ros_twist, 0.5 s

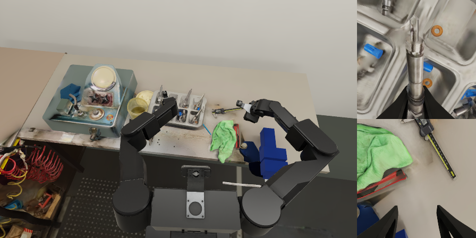R 542 -306 148, 33 15 -93, 88 -39 25, 49. L 615 139 44, 27 8 -96, 32 -95 1, 17. Camera -126 38 1175, 52 3 -85, 4 -100 -1

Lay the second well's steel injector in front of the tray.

right_twist: {linear: {x: 0.000, y: 0.000, z: 0.000}, angular: {x: 0.00, y: 0.00, z: 0.00}}
right_gripper: {position: 0.050}
left_twist: {linear: {x: -0.003, y: 0.000, z: 0.037}, angular: {x: -0.01, y: 0.00, z: 0.00}}
left_gripper: {position: 0.002}
